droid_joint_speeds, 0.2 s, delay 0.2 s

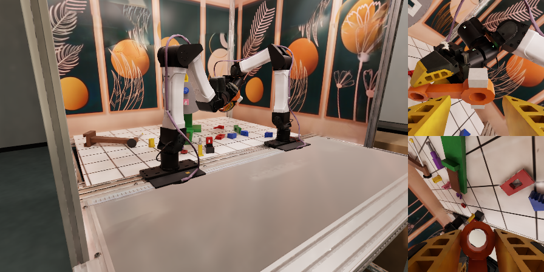R joints 13 94 73 -67 -44 32, 269 -133 160, -10 68 -73, -36 -70 -61, 34. L joints -72 93 36 63 -19 -47, 191 -107 240, 61 -79 11, -57 -34 74, 57. Camera -667 608 328, 80 -54 -26, -55 -83 0

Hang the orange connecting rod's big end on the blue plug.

[0.01, 0.01, 0.02, -0.01, 0.00, 0.02, 0.75, 0.03, 0.09, 0.12, -0.03, 0.03, 0.00, 0.38]
